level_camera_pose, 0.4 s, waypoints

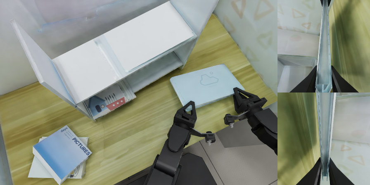R 358 628 222, -32 30 90, -10 -95 28, 13. L 187 626 167, 46 20 87, 11 95 -28, 24. Camera 704, 0 94 33, 100 0 0
R589657306468530590490405528013 L547657292546520587511595472024

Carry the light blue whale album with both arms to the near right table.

R589663308470531590490405529038 L547662295545522586510595471050
